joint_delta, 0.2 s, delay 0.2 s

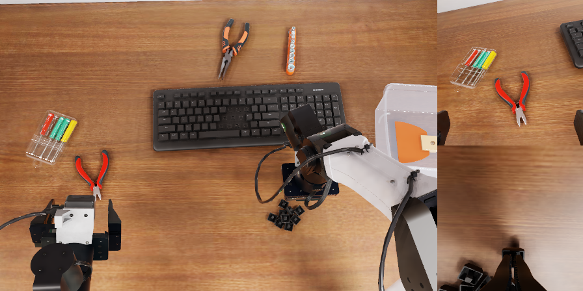R joints 21 100 54 -45 0 20, 259 -152 24, -2 0 -100, 1 -100 0, 4. L joints -1 1 9 -32 -5 9, 214 263 134, 90 9 -43, 1 -98 -18, 94. Camera 27 35 897, 36 -2 -93, -3 -100 1

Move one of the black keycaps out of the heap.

R500502502500500502511 L500500500500500500501
